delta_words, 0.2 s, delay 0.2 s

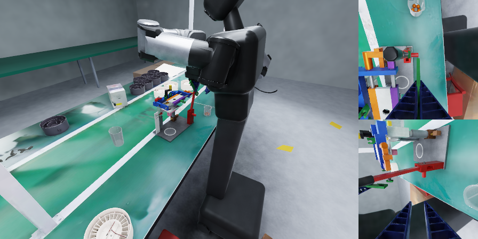R 182 450 999, -54 49 -68, 30 87 40, 24. L 96 381 868, 13 99 10, 80 -4 -60, 6. Camera 644, 0 56 83, 100 0 0

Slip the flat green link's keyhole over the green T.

R right 0 tipaway 0 close 1 L right 10 down 13 away 11 tipnear 2 cw 1 tipleft 3 close 6
